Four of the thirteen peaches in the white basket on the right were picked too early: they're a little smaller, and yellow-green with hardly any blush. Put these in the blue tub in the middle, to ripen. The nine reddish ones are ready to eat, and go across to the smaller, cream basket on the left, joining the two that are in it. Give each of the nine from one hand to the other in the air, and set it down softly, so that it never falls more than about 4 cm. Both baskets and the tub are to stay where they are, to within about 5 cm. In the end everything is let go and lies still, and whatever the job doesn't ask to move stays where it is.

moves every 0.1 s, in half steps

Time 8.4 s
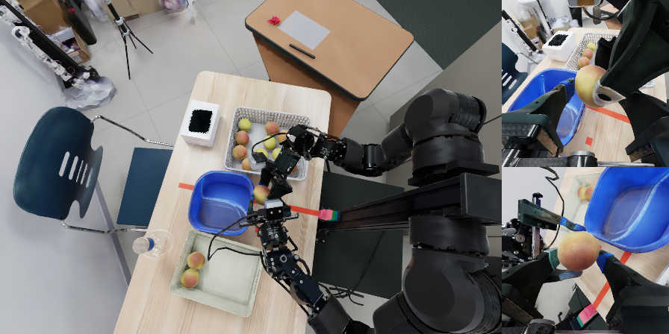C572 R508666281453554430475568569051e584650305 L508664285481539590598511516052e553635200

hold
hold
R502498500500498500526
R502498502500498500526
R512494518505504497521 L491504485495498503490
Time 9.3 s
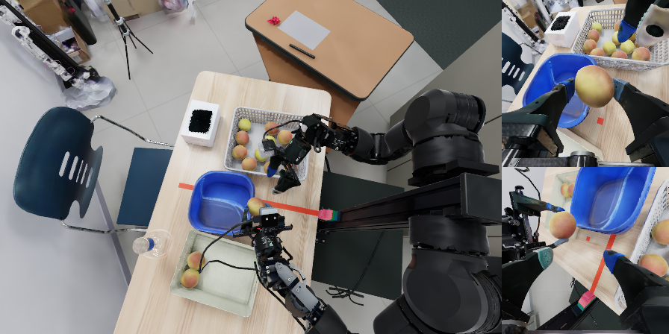C572 R515665293449567445492560580075e591649315 L502668275477553582597521513052e550629196

R548534605535532479492 L422520418460494522490
R548542607536532476500e549482564 L423524424458494523490
R549544604536530476500e547476570 L425524431458496523490
R549548604536528476500 L424526438458496523490e467478511
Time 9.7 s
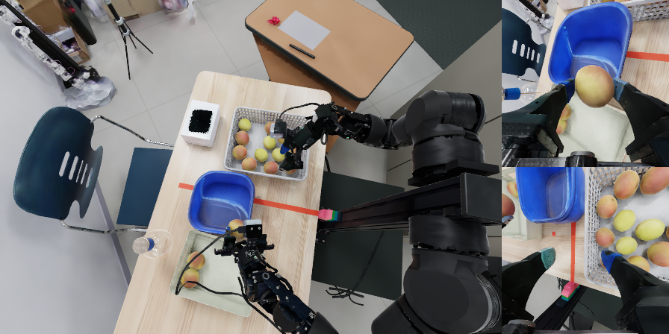C572 R524673313452584474520539590069e599646324 L488675259466571561592539506052e546625196

R548550598534530477500 L422526444460494524490e462480516
R545550603534532477500 L421526453458496525490
R546550605534530477500e523480534 L418528457458496525490
R544548597532528477500e516482531 L429524469466496523490
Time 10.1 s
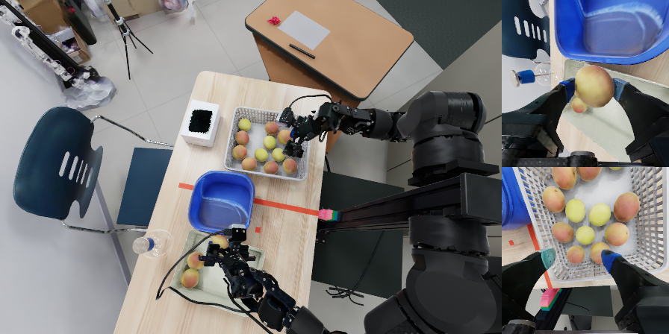C572 R532681332462592504543514589069e604644328 L473683248453580537585552494052e540624201

R544546587530524478500 L440522477469498518490
R532534559519518484500 L456516486478498513490
R523524544514512489500 L468506494486498511490
R513512526509506494500 L482500502495500507490
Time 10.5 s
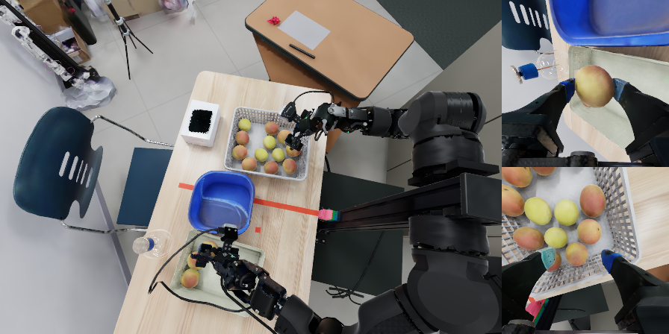C572 R536687342471594518554501584069e605643330 L467686245447581524581557487052e536624206

R509506515505502495500 L490496502
R508504509 L494496501
R506504511 L495496503
R506504511 L495496503
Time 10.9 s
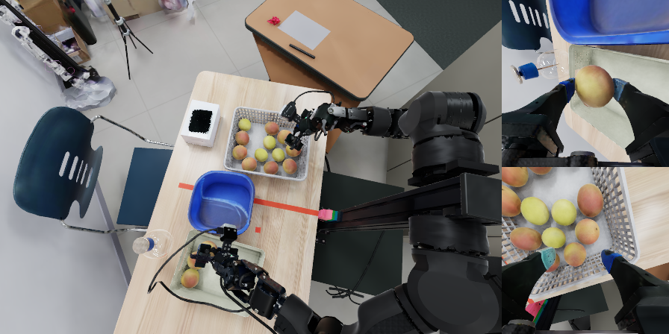C572 R537687343471594519554500584069e605643330 L466687244446581524581557487052e536625206

R506504509 L495494503
R505502505 L496496503
hold
hold
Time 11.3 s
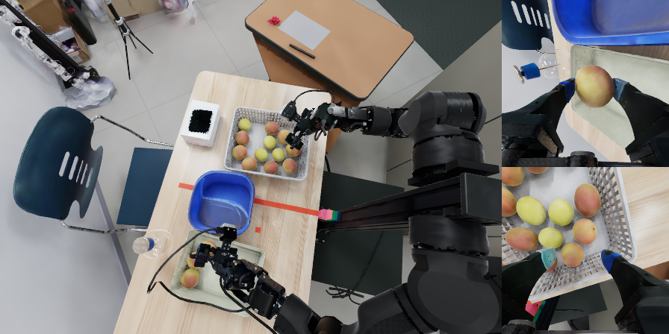C572 R537687343472594520554498584069e605643331 L466686245446580524580558487052e536625207

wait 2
R496520509 L494516501
R491540516 L488532500
R485560517 L486548501
R477568517 L484554503
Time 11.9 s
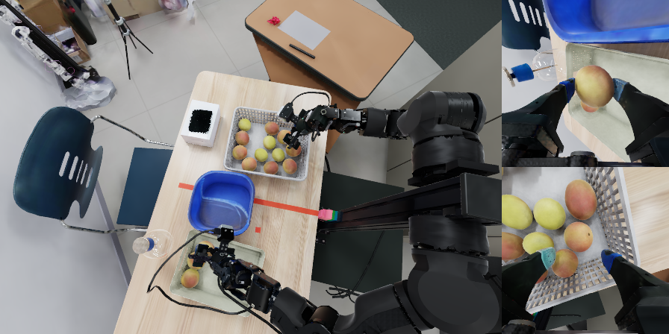C572 R537695347473594522554496584069e604643330 L463691244445580525580559487052e534626211

R480562512 L487548505
R484550509 L489540506
R484532503 L491524506
R488520500 L495514507
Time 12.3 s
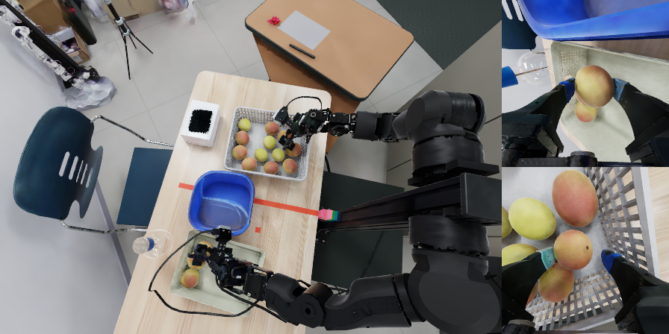C572 R535706350474594521555496584069e599645328 L461700244446580524580558487052e532628222

R489510498498500502460 L497508507500500500514
R491506496498500502460 L498506502500500498511
R493502495498500502464 L500502500500500498508
R493500495498500502468
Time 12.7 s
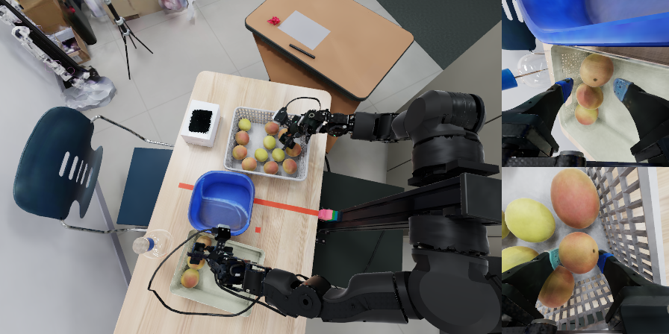C572 R534707350474594521555496584050e598645328 L460700245446580525580558487061e531628223

R491476485495496505469 L510482498505500497500
R487452476489490508469 L517464494511500494500
R473422448481480518490 L533432489522500489516e535496401
R468408433476474523490e518498496 L548412484529500484516e545490397
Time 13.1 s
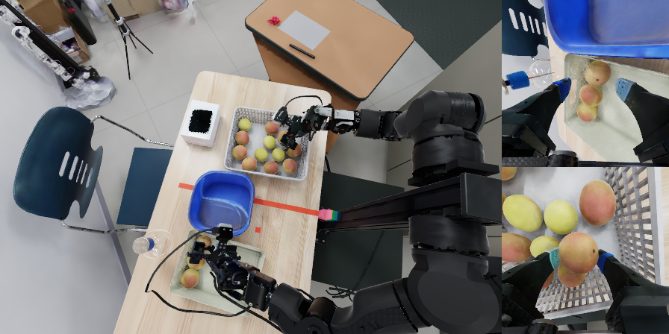C572 R532700344469594511549506587050e600644329 L464692248450580533583555490068e534627214

R459410408470470524490e508502490 L560408496537500482509
R455420399468472525490 L572418504539500480500
R453430389467470527490 L583434518540502478500
R451434387469468527490 L589446527540502478500e539472441
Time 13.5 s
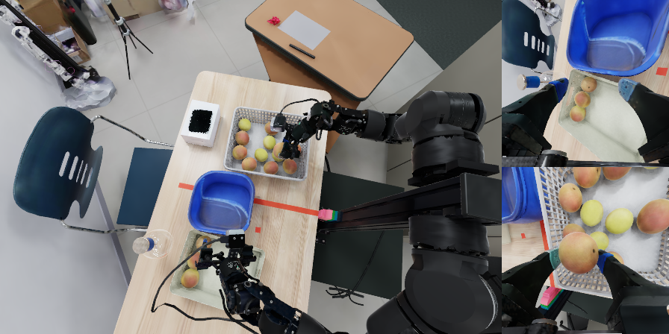C572 R525684323455587479524534591049e601645327 L478672253462570560590544506076e543624197

R450438384469468527490 L595458536538504476500e535470450
R450440382467468527490 L598466540536506476500
R449444380466468525490e460510486 L595470546538504478500
R447446380466470525490e452508485 L600476551540504476500
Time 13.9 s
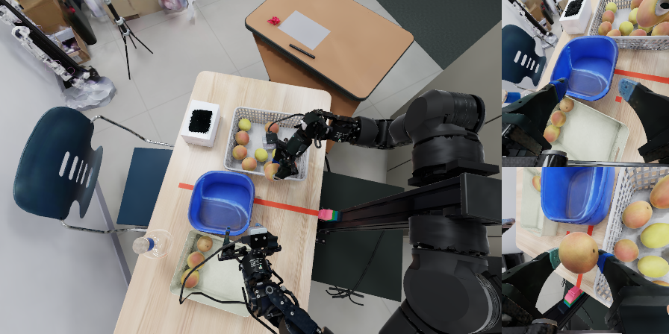C572 R516674299451571450496556583049e594647323 L496663263473555579595527513076e550621190

R454452393470472522490 L591482547536504476500
R460456402471474520490 L582486541533504479500
R468466431479484516490 L559492529522502485500e511492492
R476474452486490511490 L542498518514502489500e503492493
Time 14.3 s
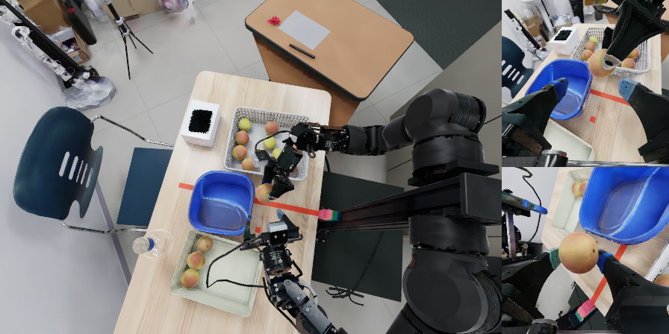C572 R510668283453557432478567571049e587648320 L510660271480540589598513516076e554621188

R485484476493494505490 L522500506505502495500
R489486488495498505490 L504498501
R493490495
R495490495
R495490495
R495490495
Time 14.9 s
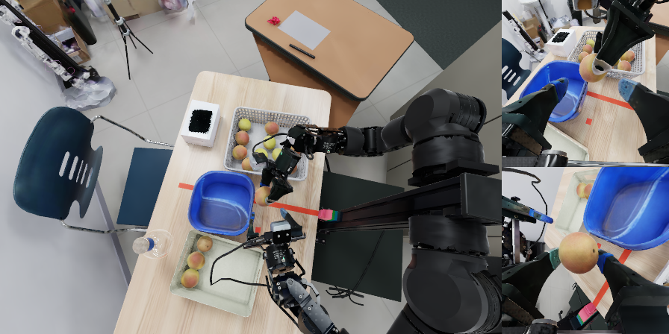C572 R509667281453555430476568569049e586649319 L511660272481539590598512515076e554621188

R495492497
R498494498
R498496498
hold
L497508517
L495516534
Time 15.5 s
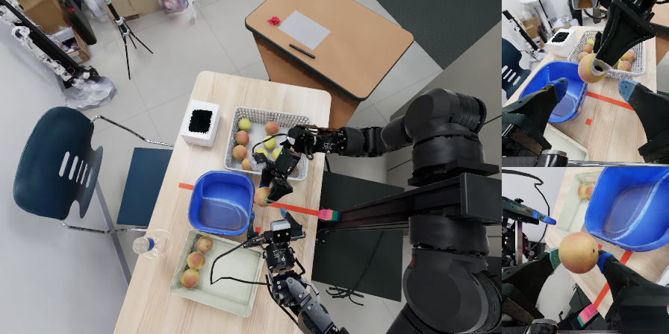C572 R509667280453554430476568569049e586649319 L511660273481539590598512516076e553622189

L494522552
L491522557
L493514546502502500492
L494508532502502500492
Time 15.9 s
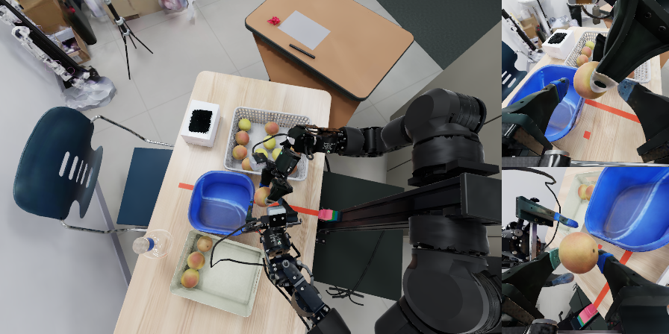C572 R509667280453554430476568569049e586649319 L510664282481538591598510516072e550627195

Re498498513 L495506517500500500460
Re499496515 L498504511498500500460
R501502504 L501502506498502500461
L503502504500502500467
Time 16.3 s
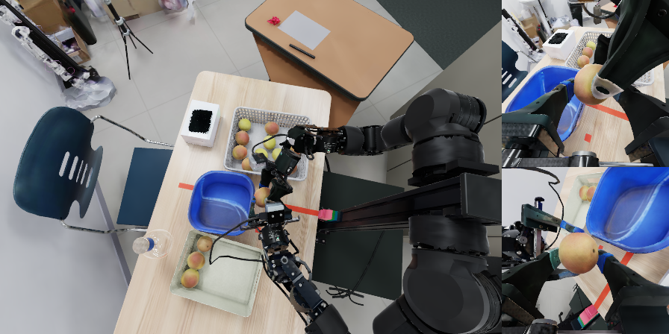C572 R509666280453553429475569568049e586648320 L509664283481538590598511516050e549628196

R503502504502500500526 L503502504500502500468
R503500504502500500526 L503504504500502500468
R511494516505500495520 L488508482493498504490
R520488527509500492500 L474510462487494505490
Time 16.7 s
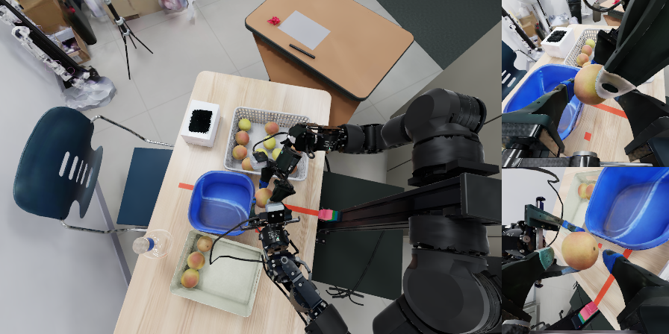C572 R510665282454556431477568570073e586648322 L509666282481541589598511516050e549628195

R531496555518502486500 L451518426471488508490
R542506577525504481500 L433522401460484512490
R549520590530504478495 L423522389455482517490
R555530589530502476495e525464575 L425522389455482517490
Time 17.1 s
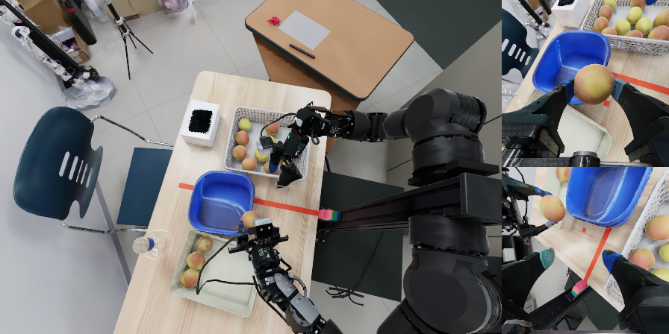C572 R517666294460570441484559579072e588646329 L499671267471560575596522520050e549623192

R555540591531502473500e526458578 L427524390454482515490
R555546591533502473500 L427524390454480515490
R556548585531502471500 L429524392454480515490
R556552587531502471500 L431524391452482516490
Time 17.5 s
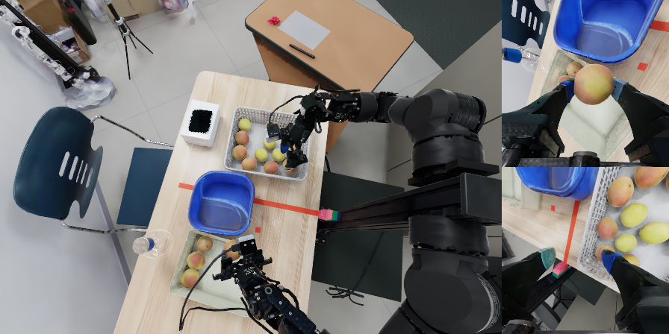C572 R528674314475588461496539592069e593637342 L484678242455578544589540521050e548620191

R555554591531504471500e516454550 L429522392452482516490
R557556589531504471500e512450551 L430522394454482515490
R549548582528502476500 L435520409458484515490
R540540569524502479500 L440520416462484514490
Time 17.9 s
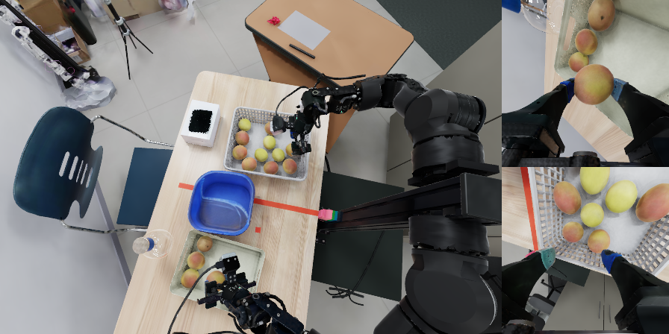C572 R538684331491597480503521598069e595630349 L472684221445582511583554516050e545620193

R530528549517502484500 L456512442474488511490
R521520533510502490500e498476519 L470506461481492508490
R510510518505500495500e497480517 L482502483491496504490
R507504513 L489498498
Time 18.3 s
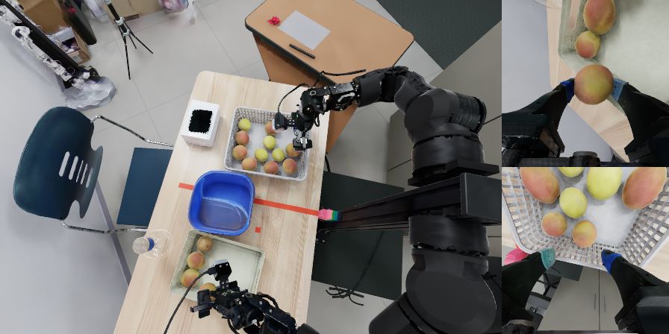C572 R541687336496599486504514599069e595627352 L467686214442581499580558514050e542621196

R503500504 L494496501
R503502504 L496496499
R502502502 L496496499
L496496499
L496496499
hold
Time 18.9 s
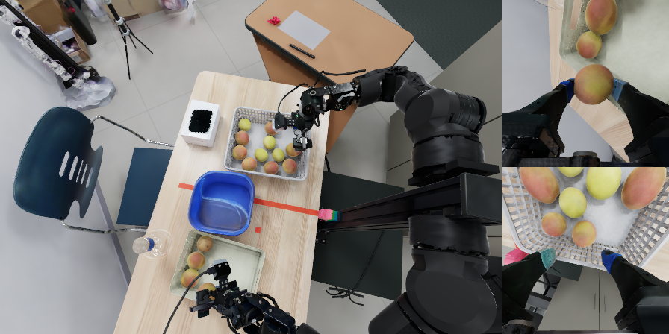C572 R541687336497599486504514599069e595627352 L467686214441581499580559514050e542622196

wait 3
R500522502 L496518501
R500542500 L495536503
R501562496 L492556510
R500572492 L489564515
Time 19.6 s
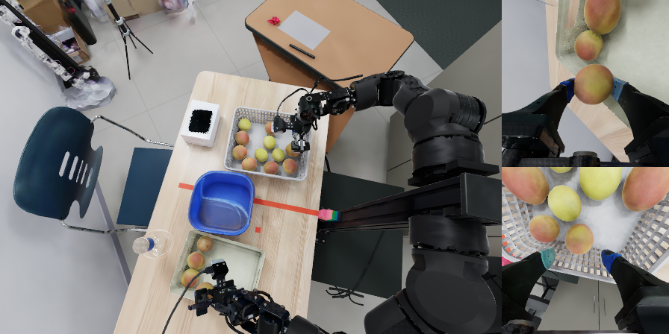C572 R541696337497599487504513599069e594630350 L464692214440580498579560514050e540624201

R501566494 L490560512
R499554494 L492550512
R497534496 L492530512
R499522494 L494518509
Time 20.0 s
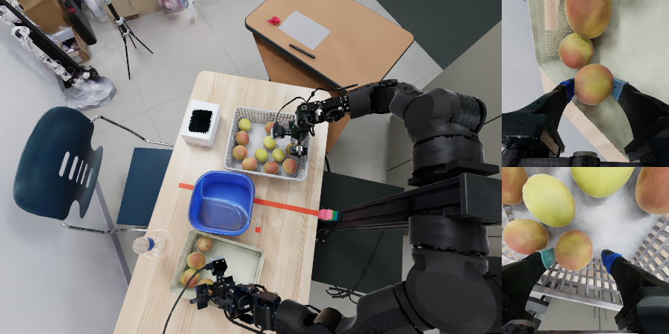C572 R542705337497599487505513599069e592634346 L463701215441581498580559514050e537628210

R497512495500500500460 L495510507502502502514
R497506495500500500460 L497506505502502500513
R497502496500500502463 L500502502500500500510
R497502496500500502468 L500500502
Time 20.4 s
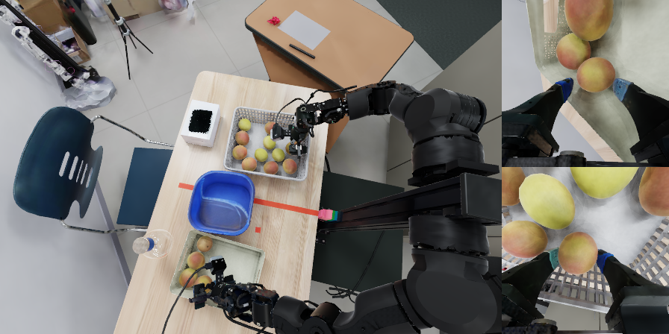C572 R541706337498599487505513599050e592634346 L462702215440580498579559514061e536629212

R497502496498500502469
R497500496498500500469 L502504502
R497500496 L502502500
R499500496
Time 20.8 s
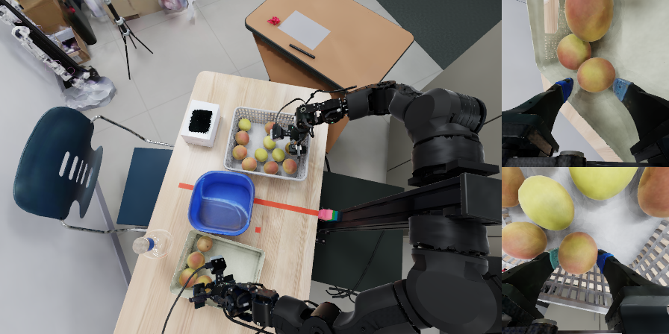C572 R541707337497599488505512599050e592634346 L462702216440580498579559514061e536629211

hold
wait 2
R494480491495500503490 L513480504507504496500
R489460486491500508490 L522458510517506494500
R473432469485498517490 L544436526529510492500
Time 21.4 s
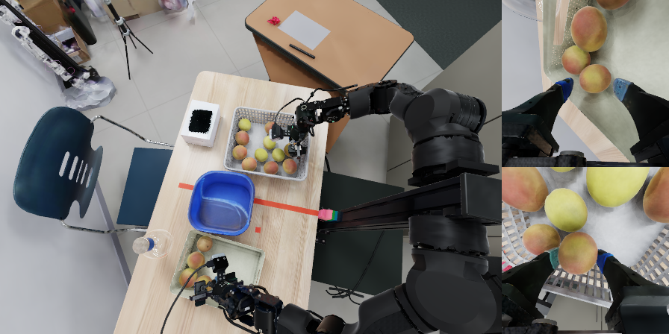C572 R539701333493598481504519598049e592634346 L465696220443581509582556515061e539626204

R467418456480498520490 L563428540539512490500
R454416434475496526490 L575430560545516489516
R451422426473496526490 L580436565542516487516
R450432414471496526490 L582442575544518485510
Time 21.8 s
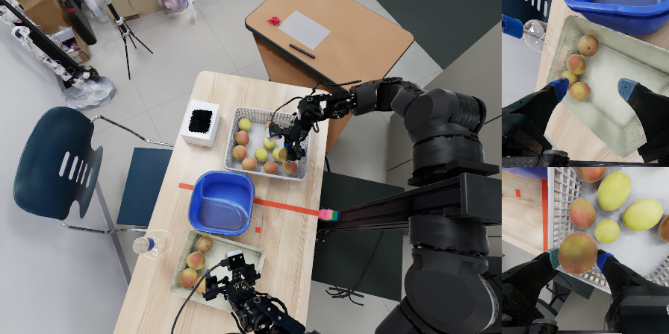C572 R531686320479591463498537593049e594633347 L479682234452578540588543522076e547620192

R447436409471498526490 L580444582544518487500
R446440403469498529490 L580448582544516487500
R440440404469498531490 L580448586544518485500
R442446402469498529490e477540447 L581450588544518485500
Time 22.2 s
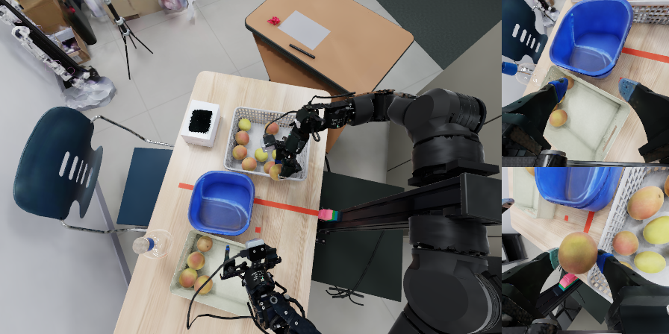C572 R520676300465575445489555583049e591638341 L495671252466564569594527522077e552618187

R441448400469498529490e474540440 L579448590546518487500
R448454413473498526490 L576454583542516487500
R455462427478500523490 L566460574538514488500
R470476451485500515490 L548472556527510491500
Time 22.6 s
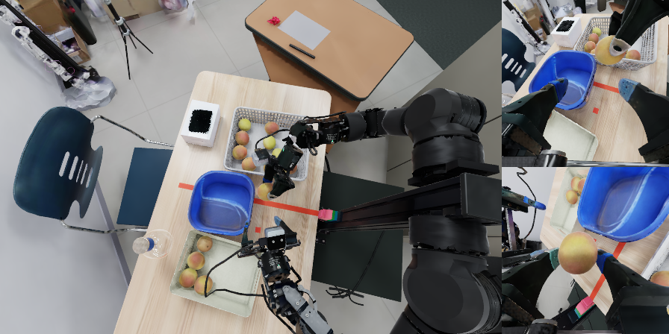C572 R511668283454557432478567571049e586644331 L508662267478544587597515517077e553619187

R481482465489498508490 L535480540519508494500
R487492486 L518490521510504498500
R493494495 L508498509
hold
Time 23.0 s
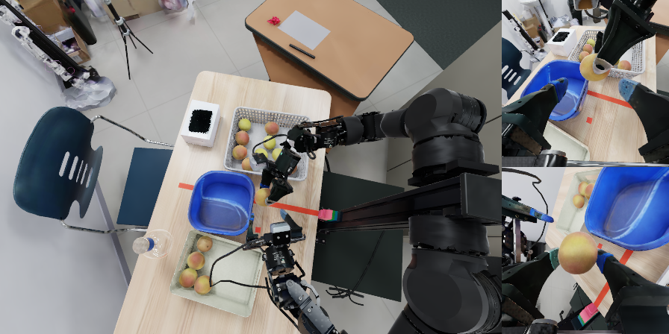C572 R509667280454554430476569569049e585645329 L511660271481539590598512515077e553620188

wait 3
L500506518
L497514535
L498520549
L493522555
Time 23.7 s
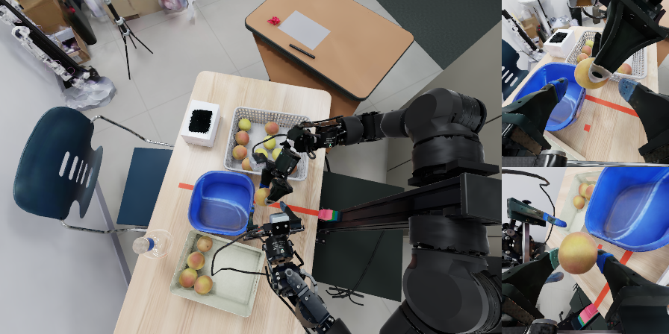C572 R509667280453554430476569569049e585645329 L511662278481539590598511516077e552624191

L495514544502500500491
L496508529502500500491
L496506513498500500460
L495504507498500500460
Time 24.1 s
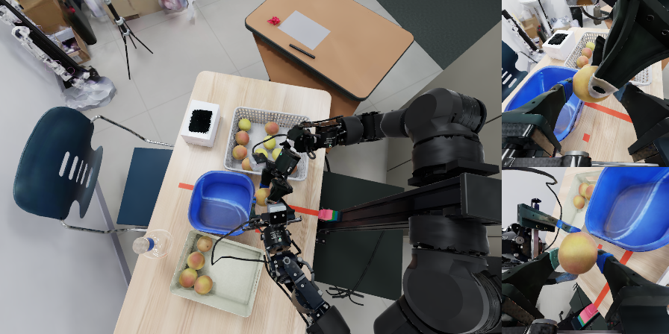C572 R509667280453554430476569569049e585645329 L510664283480538590598511517054e550628195

L498502502500502500461
L503502504500502500467
R502498500500500502526 L502500502500502500468
R502498502500500502526 L502500502500502500468
